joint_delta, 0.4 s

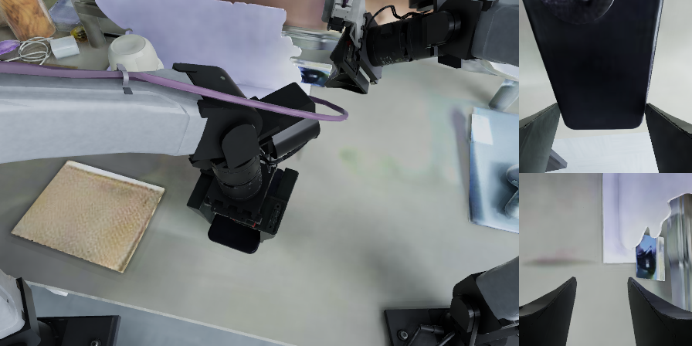R joints 11 90 68 -21 -39 -58, 399 -147 173, 44 73 -53, 89 -25 39, 50. L joints -62 102 76 -56 -8 -39, 156 18 74, 19 -7 -98, -39 -92 0, 83. Camera -84 0 556, 57 -3 -82, -3 -100 2

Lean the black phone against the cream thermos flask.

R503501500499489494501 L501474500496494497483
